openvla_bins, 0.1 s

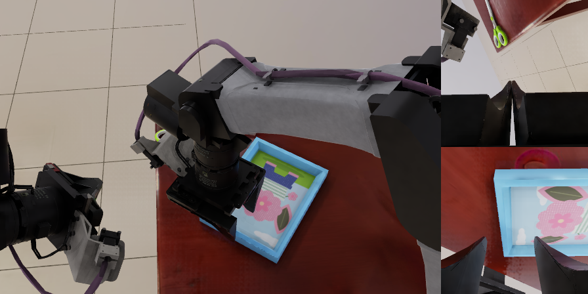R 24 106 687, -2 59 80, 52 -68 51, 54. L -170 53 638, 61 -6 79, -34 88 33, 0. Camera 653, 0 -61 -79

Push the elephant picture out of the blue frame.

128 129 129 128 128 128 159 128 128 128 128 128 128 0
